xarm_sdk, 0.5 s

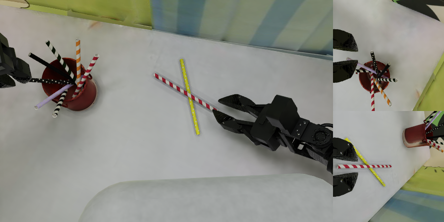R 342 -50 61, 27 75 -60, 94 -34 -1, 22. L 275 359 209, 0 0 -100, 48 -88 0, 16. Camera 157 37 887, 18 4 -98, 22 -98 0
right.set_servo_cartesian([342.1, -49.7, 60.6, -179.5, -53.2, 69.7])
right.set_gripper_position(204)
left.set_servo_cartesian([275.1, 358.6, 209.2, -179.8, 0.1, 28.4])
left.set_gripper_position(148)

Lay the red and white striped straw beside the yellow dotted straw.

right.set_servo_cartesian([343.2, -43.8, 33.4, -179.5, -53.1, 69.7])
right.set_gripper_position(214)
left.set_gripper_position(151)
